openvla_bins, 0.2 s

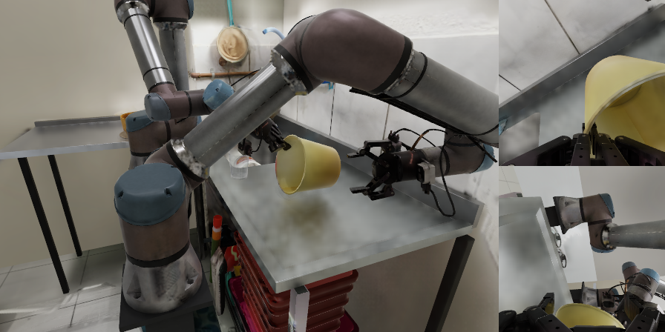R 255 19 718, -98 14 13, -17 -96 -24, 88. L 120 -65 918, 68 42 60, 9 77 -63, 4. Camera 442, 0 -92 -38

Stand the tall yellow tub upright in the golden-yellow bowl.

128 128 128 128 128 128 255 128 128 128 128 128 128 1
